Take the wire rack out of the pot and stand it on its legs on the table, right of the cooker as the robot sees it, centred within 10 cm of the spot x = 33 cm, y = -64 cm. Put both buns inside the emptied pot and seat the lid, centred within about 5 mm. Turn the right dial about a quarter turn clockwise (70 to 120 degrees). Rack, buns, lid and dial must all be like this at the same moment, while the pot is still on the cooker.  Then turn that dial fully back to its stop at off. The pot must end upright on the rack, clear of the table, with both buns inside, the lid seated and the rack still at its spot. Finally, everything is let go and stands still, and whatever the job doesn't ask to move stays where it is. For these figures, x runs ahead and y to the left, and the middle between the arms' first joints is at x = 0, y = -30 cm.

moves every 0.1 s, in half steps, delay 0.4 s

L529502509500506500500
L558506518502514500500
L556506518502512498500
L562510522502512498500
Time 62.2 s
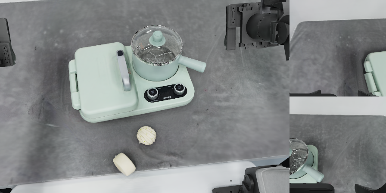C558 R561629371492565575599498512072 L412628357497566575600498506073

L564516527500510498500
L575522530500512498500
L562522524498510498500
L558518526500510498500
L561518528500510498500
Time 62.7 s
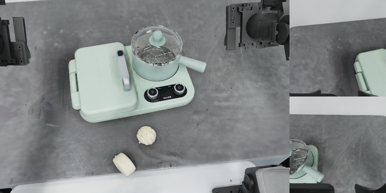C558 R561629371492565575599498512072 L423627359504564577600498496073

L575518532500512498500
L564516525500510498500
L564510527502510498500
L565506531504510496500
L579508536504512496500
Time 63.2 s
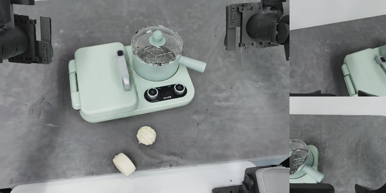C558 R561629371492565575599498512072 L436629364513564576599498485073

L565510529502510498500
L566510527500510498500
L567508529502512498500
L579510534504514498500
L566512527502512498500
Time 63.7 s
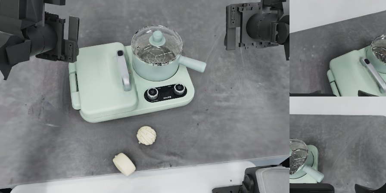C558 R561628371492565575599498512072 L451631368522562575596498473073

L566516525500512498500
L569512529500514498500
L585512533502518498500
L572514523502514498500
L572518521500516498500
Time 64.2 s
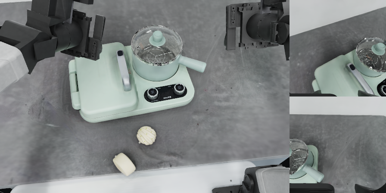C558 R561628371492565575599498512072 L464632372530561573593497464073

L574516524500516498500
L587514531502520498500
L574516522502518500500
L573520517500520500500
L567520517500518500500
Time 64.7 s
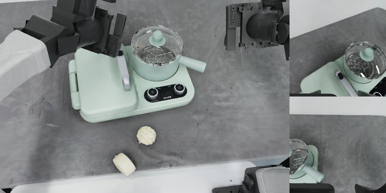C558 R561628371492565575599498512072 L478634377536560572590497457073

L568518521500518500500
L565522515500518500500
L553522509498516502500
L543522508498512502500
L537520508498510502500
